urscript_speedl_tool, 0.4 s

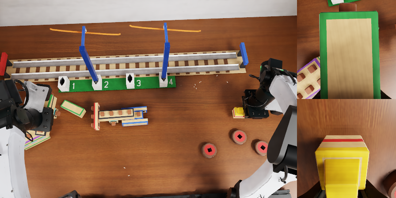R 360 863 293, -2 100 -6, 0 -6 -100, 31. L -323 732 237, 0 93 38, 99 4 -11, 31. Camera 899, 0 93 37, 100 0 0

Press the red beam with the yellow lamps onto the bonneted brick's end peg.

speedl(in_tool([-0.064, -0.050, -0.090, 0.21, 0.03, -0.37]), a=5) # right
rq_move(255) # right
speedl(in_tool([0.067, 0.107, -0.043, -0.20, 0.35, 0.20]), a=5) # left
rq_move(255) # left
